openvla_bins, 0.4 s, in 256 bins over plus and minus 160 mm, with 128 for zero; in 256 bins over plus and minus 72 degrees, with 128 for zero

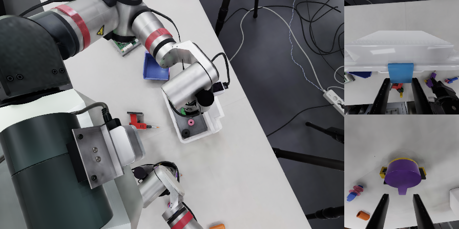R -5 254 832, 20 18 96, 14 -98 15, 47. L 62 -43 688, 10 11 99, 33 93 -14, 43. Camera 918, 0 -15 -99

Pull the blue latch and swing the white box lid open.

128 128 128 128 128 128 140 145 120 121 127 126 127 119
